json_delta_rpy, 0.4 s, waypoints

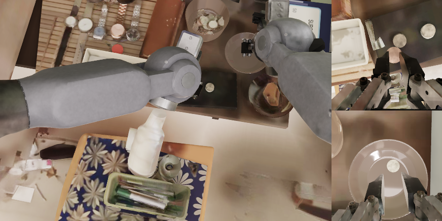R 721 -216 49, 41 4 -91, 12 -99 1, 26. L 593 -56 65, 31 -8 -95, -25 -97 -1, 15. Camera 251 -54 950, 30 4 -95, 13 -99 0

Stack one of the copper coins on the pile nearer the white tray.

{"right": {"position": {"x": 0.3, "y": -0.7, "z": 0.5}, "rotation": {"roll": 0.0, "pitch": -0.1, "yaw": 0.0}, "grip": 0.30}, "left": {"position": {"x": -1.2, "y": -10.5, "z": -1.1}, "rotation": {"roll": -0.3, "pitch": -0.2, "yaw": 0.0}, "grip": 0.00}}
